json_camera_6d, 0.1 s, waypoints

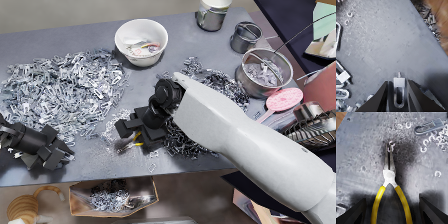R -85 78 562, -46 60 65, -51 -78 36, 63. L -293 127 530, 40 50 77, -47 83 -29, 24. Camera 559, 3 -42 -91
{"right": {"position": [-0.085, 0.078, 0.562], "rotation": [-0.728, 0.161, -0.666, -0.505, -0.783, 0.363], "gripper": 0.063}, "left": {"position": [-0.293, 0.127, 0.530], "rotation": [0.783, 0.248, -0.571, -0.474, 0.832, -0.289], "gripper": 0.024}}

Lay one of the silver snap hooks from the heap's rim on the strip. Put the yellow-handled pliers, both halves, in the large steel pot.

{"right": {"position": [-0.084, 0.078, 0.562], "rotation": [-0.726, 0.162, -0.668, -0.508, -0.781, 0.363], "gripper": 0.049}, "left": {"position": [-0.294, 0.128, 0.531], "rotation": [0.783, 0.247, -0.570, -0.473, 0.831, -0.291], "gripper": 0.010}}
